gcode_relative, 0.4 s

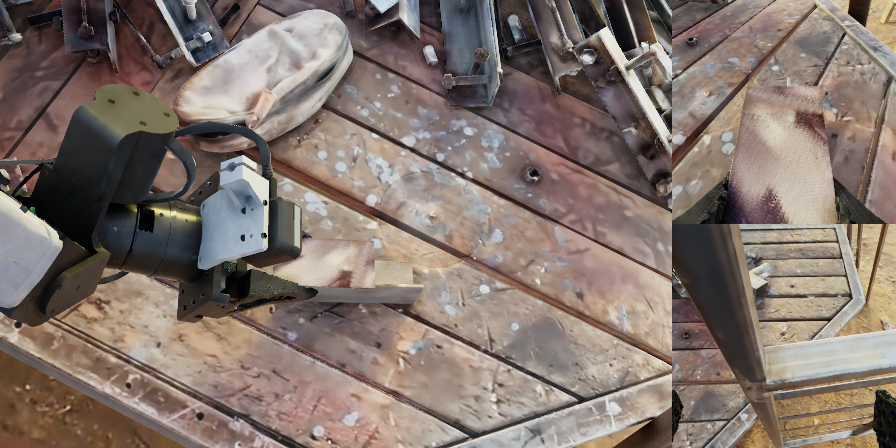R 281 -273 310, 82 1 -57, 1 -100 0, 94. L 270 76 58, 46 -79 -41, -87 -49 -4, 41. Camera 1 -5 713, 43 10 -90, 48 -87 13

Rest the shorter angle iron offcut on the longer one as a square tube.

T2 G91 G1 X0.2 Y-4.9 Z-10.3 A-0.2 B0.8 C-1.2 S0.0
